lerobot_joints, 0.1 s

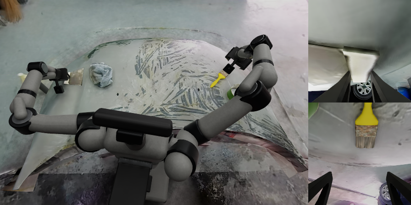R joints 41 152 40 -70 1 -50 -35, 599 -435 1091, 30 -18 -94, 57 82 3, 75. L joints 46 96 54 -93 -84 -56 5, 417 555 958, 43 4 -90, -25 97 -8, 28. Torso joints 702. Base. Camera -62 -57 1797, 43 5 -90, 16 -99 3
{"right_j1.pos": 41.3, "right_j2.pos": 152.5, "right_j3.pos": 40.4, "right_j4.pos": -69.8, "right_j5.pos": 0.9, "right_j6.pos": -50.4, "right_j7.pos": -35.2, "right_grip.pos": 83, "left_j1.pos": 45.6, "left_j2.pos": 96.0, "left_j3.pos": 53.8, "left_j4.pos": -93.1, "left_j5.pos": -83.6, "left_j6.pos": -55.9, "left_j7.pos": 4.6, "left_grip.pos": 31, "t1.pos": 702.0, "forward.pos": 0.0, "left.pos": 0.0, "turn_left.pos": 0.0}

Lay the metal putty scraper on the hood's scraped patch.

{"right_j1.pos": 41.3, "right_j2.pos": 152.5, "right_j3.pos": 40.4, "right_j4.pos": -69.8, "right_j5.pos": 0.9, "right_j6.pos": -50.4, "right_j7.pos": -35.2, "right_grip.pos": 83, "left_j1.pos": 45.3, "left_j2.pos": 95.5, "left_j3.pos": 54.9, "left_j4.pos": -93.6, "left_j5.pos": -83.7, "left_j6.pos": -57.9, "left_j7.pos": 4.3, "left_grip.pos": 0, "t1.pos": 702.0, "forward.pos": 0.0, "left.pos": 0.0, "turn_left.pos": 0.0}
